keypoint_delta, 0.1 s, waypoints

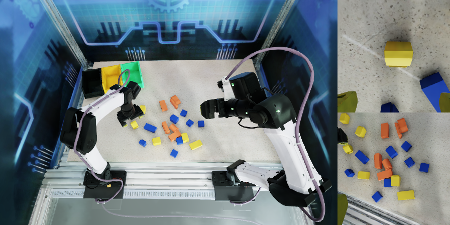R 157 587 352, -37 78 50, 92 24 31, 93. L -213 858 438, -1 100 -2, 83 2 55, 69. Camera 943, -2 87 49, 100 3 0

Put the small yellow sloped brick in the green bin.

R499500500500500500501500499 L496516505498500501504502507
